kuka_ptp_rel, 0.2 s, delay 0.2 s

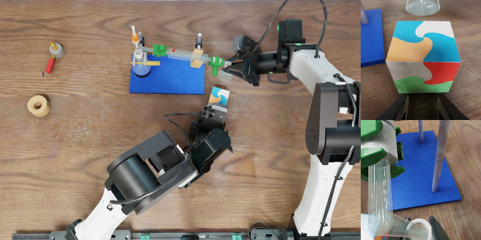R joints 0 130 89 -30 -60 -66, 469 -107 92, 17 86 -48, 98 -21 -3, 18. L joints -54 128 47 50 -32 -17, 353 -73 16, 86 -27 -43, -30 -96 0, 27. Camera 31 33 906, 32 -1 -95, -1 -100 1

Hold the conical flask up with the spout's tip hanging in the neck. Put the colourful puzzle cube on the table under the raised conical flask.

R: PTP_REL {A1 0.11, A2 -1.32, A3 -1.70, A4 0.56, A5 0.04, A6 0.22}
R: GRIP(0.0)
L: GRIP(25.9)
